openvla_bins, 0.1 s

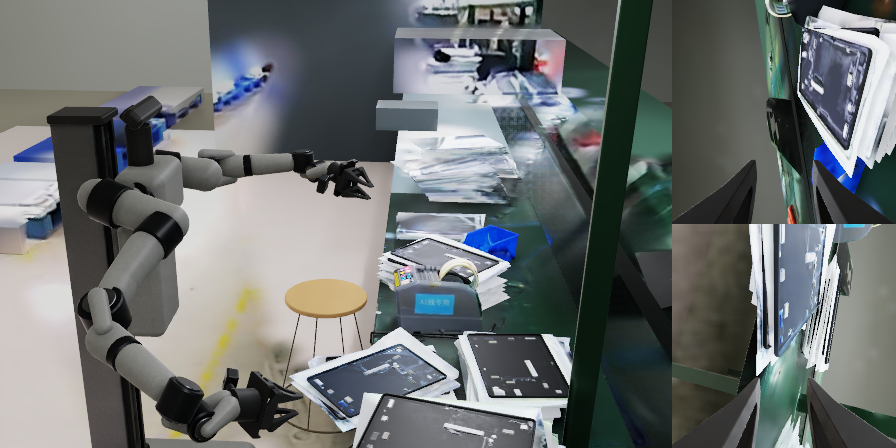R -77 330 1410, 78 13 61, 28 -95 -15, 30. L 87 -90 2110, 72 46 -51, -19 85 49, 35. Base. Camera 861, 0 -94 -34

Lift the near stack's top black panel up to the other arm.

128 128 128 128 128 128 83 128 128 128 128 128 128 101 132 126 128
